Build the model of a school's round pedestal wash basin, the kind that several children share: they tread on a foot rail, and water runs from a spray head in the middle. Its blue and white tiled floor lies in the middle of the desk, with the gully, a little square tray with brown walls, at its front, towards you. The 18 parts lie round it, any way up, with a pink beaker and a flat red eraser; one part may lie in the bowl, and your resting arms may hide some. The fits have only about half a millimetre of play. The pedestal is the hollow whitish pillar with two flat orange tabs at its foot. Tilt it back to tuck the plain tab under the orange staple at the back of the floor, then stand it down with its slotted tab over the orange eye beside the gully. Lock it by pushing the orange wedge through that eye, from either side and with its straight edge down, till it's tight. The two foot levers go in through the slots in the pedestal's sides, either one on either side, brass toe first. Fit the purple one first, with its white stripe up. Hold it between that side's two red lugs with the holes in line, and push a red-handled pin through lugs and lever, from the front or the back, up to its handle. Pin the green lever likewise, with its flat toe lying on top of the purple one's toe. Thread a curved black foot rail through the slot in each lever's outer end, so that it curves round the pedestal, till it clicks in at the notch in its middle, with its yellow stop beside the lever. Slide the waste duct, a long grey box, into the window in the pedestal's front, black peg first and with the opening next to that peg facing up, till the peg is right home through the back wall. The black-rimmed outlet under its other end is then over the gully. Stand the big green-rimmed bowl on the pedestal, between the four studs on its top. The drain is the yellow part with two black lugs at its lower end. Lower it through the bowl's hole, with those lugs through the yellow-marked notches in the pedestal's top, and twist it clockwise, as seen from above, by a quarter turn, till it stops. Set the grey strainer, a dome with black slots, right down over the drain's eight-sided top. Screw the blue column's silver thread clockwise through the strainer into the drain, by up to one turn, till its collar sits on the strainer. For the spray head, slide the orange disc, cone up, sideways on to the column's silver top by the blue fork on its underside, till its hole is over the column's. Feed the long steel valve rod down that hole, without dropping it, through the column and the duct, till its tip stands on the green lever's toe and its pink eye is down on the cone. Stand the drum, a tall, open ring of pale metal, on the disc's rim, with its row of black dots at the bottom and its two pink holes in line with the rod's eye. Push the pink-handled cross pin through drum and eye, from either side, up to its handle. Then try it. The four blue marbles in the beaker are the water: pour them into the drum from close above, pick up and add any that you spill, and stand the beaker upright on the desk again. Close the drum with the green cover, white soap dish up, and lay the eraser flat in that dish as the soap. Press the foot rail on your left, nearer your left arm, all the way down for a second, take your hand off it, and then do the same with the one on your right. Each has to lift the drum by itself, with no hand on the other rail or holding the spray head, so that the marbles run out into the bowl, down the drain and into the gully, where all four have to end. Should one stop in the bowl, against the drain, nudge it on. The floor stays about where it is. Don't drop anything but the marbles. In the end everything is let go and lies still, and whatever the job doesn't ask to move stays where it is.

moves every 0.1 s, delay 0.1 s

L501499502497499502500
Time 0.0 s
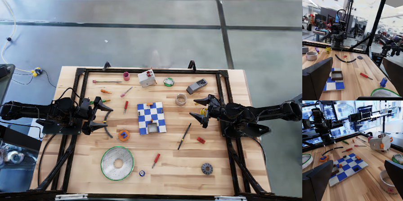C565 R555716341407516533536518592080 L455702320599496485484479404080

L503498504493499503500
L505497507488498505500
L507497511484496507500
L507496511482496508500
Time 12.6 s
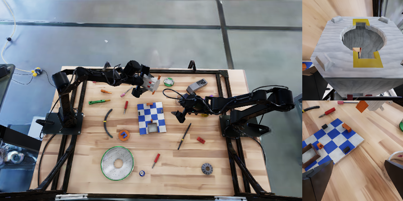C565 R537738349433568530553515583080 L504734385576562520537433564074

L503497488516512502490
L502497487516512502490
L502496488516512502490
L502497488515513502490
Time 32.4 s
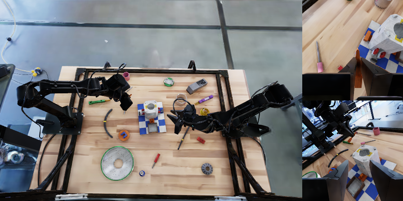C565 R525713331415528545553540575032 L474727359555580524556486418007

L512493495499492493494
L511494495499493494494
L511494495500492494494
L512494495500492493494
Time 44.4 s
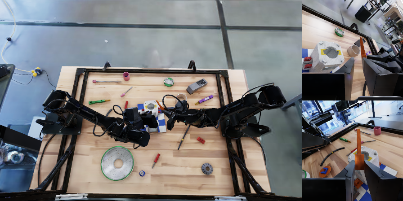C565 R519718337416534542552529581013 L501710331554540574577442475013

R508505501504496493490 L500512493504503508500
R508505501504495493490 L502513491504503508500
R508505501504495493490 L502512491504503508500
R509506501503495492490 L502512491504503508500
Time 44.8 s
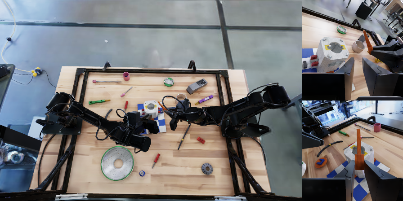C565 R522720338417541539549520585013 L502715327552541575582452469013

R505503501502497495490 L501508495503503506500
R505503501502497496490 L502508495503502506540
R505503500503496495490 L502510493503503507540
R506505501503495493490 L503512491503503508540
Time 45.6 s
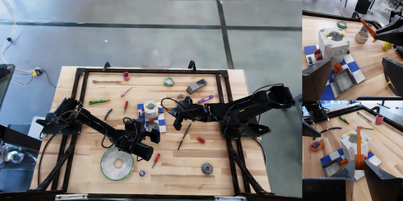C565 R526723338420551532542507591013 L503722322550543575586469460079

R505506501502495494490 L504512491503503508500
R505506500502495494490 L504511491503503507500
R504505500502496495490 L503510492503503506500
R504505500501495494490 L504510493503503506500
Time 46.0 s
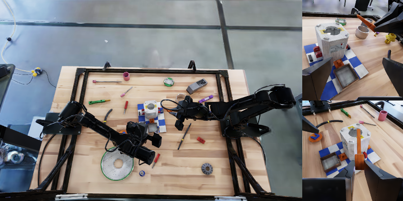C565 R528726338423557528536502593013 L505727319549545575587480455079

R503506501501495494490 L505511493503503507500
R504506501502494494490 L505512492503503507500
R503506500502494494490 L505513491503503507500
R502505500501496495490 L504509493502502505500
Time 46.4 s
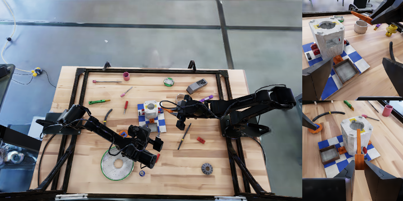C565 R530728338426564523528498596013 L506731316548546575586490451079

R501506499501495495490 L504509494503502505500
R502508500501493493490 L505510493503502505500
R502510500501491491490 L506511492503502506500
R501507499500494494490 L504507495502502504500
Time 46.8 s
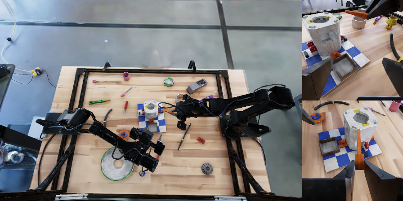C565 R531732338431570517520495598013 L508735313547546575586497448079

R499509499499493494490 L504507495502502503500
R498513499499491492490 L505509495501502504500
R498513500500491492490 L506508494501502504500
R498512499499491494490 L505506495501501503500
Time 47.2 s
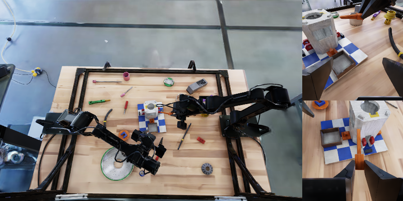C565 R530736338437577509508495600013 L510738311547547575584502446079

R496512499498492494490 L504505496501501502500
R496513499498491494490 L504505497501501502500
R496509499499493496490 L503504498
R496508500499495497490 L503503497
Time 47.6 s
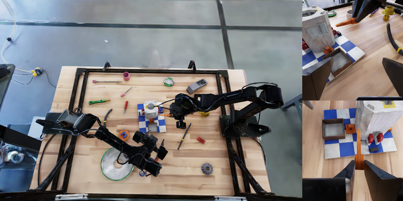C565 R529741338442582500497497600013 L511740309546547575583505445079

R496509499499495497490 L503503497501501501500
R496509499499496497490 L503502498
R496507499499496498490 L503503498500500502500
R497505500499497498490 L502502498
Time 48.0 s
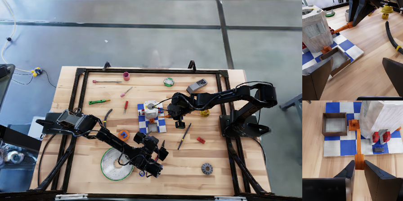C565 R528745337446584496492499600013 L513741308547547575583506444079

R497505500
R498505499500498499490
R498505500499498499490
R497504500499498499490
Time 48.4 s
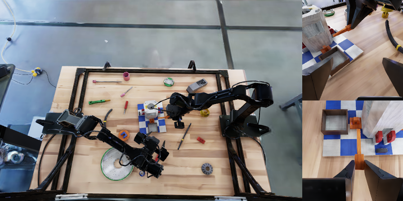C565 R527747337448585494489501599013 L513741308546548575583508445079

R497504500
R498503500500499500490
R498503500
R498503499
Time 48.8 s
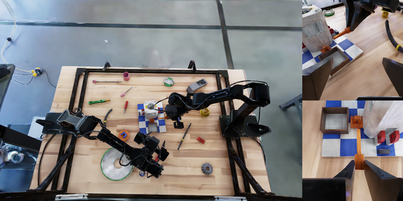C565 R526748337448585492487501599013 L513741308546548575583508445079

R497504499
R498504500
R498503500
R498503500
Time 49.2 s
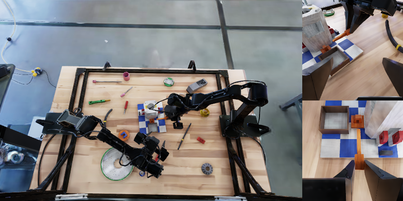C565 R526750337448585492487501599013 L513741308546548575583508445079

R497504500
R497504500
R498503500
hold
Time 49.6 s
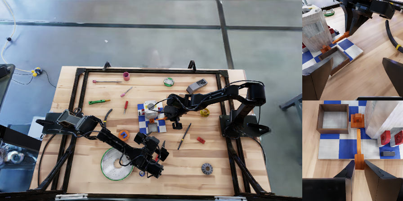C565 R525752337448585492487501599013 L513741308546548575583508445079

hold
hold
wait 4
R498500500500500499490
R496500499500499498490
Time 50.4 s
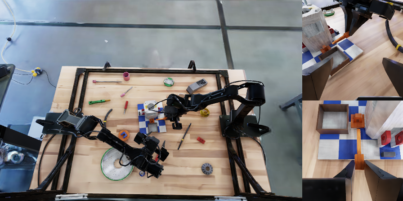C565 R524752337449585492487501599013 L513741308546548575583508445079

R496500499
R497501499
R496501499500500499490
R497500500
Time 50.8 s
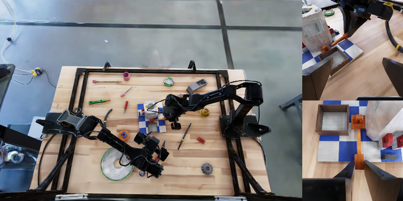C565 R523752337450586492486502599013 L513741308546548575583508445079

R496499500
R496500499
R495499499
R495500499
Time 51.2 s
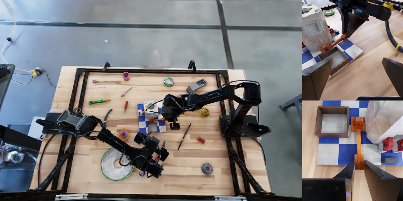C565 R522752336451587492486502599013 L513741308546548575583508445079

R494499500
R494500499
R496500499
R496500499
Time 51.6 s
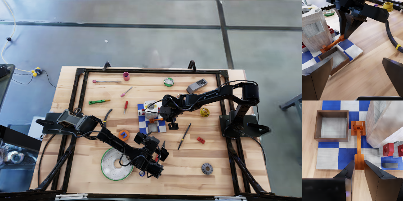C565 R520752336451587492486502599013 L513741308546548575583508445079

R495499499
R494499499
R495500499
R495500499
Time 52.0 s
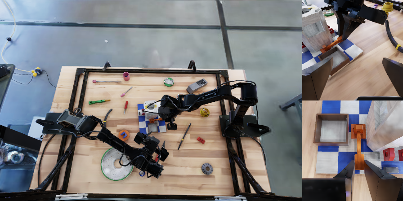C565 R518752336451587492486502599013 L513741308546548575583508445079

R495500499
R495499499
R495500499
R494499499
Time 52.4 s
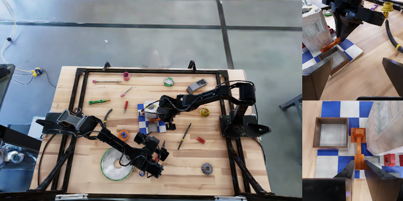C565 R516752336451587492486502599013 L513741308546548575583508445079

R495499499
R495499499
R495500499
R495499499
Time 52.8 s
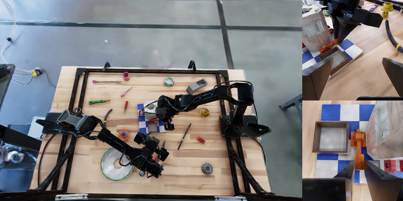C565 R514752336451587492486502599013 L513741308546548575583508445079

R496500499
R495499499
R495499499
R495499498
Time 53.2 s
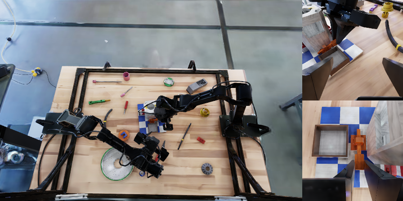C565 R513752336452587492486502599013 L513741308546548575583508445079

R500500500
R500500500
hold
hold
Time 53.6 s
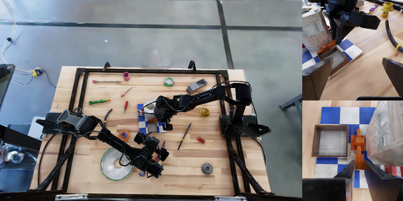C565 R513752335451587492486501599013 L513741308546548575583508445079

hold
R498499500
R497499499
R497499499
R500500500
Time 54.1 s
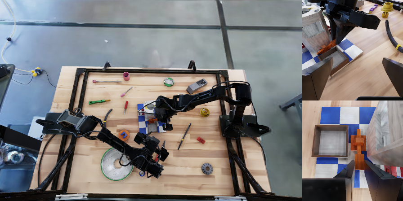C565 R512752335452587492486502599013 L513741308546548575583508445079

hold
hold
hold
hold
